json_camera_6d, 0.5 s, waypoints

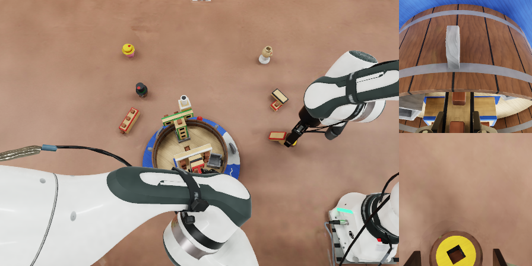R 333 22 843, -20 61 77, -65 50 -57, 76. L -11 117 707, -25 -41 88, -94 31 -13, 32. Camera 849, 0 -32 -95
{"right": {"position": [0.333, 0.022, 0.843], "rotation": [0.729, 0.615, -0.299, -0.655, 0.501, -0.566], "gripper": 0.076}, "left": {"position": [-0.011, 0.117, 0.707], "rotation": [0.225, 0.859, 0.461, -0.941, 0.314, -0.125], "gripper": 0.032}}

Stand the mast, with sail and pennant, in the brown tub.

{"right": {"position": [0.335, 0.028, 0.846], "rotation": [0.725, 0.615, -0.310, -0.667, 0.516, -0.537], "gripper": 0.076}, "left": {"position": [-0.013, 0.112, 0.715], "rotation": [0.243, 0.858, 0.452, -0.940, 0.323, -0.108], "gripper": 0.000}}
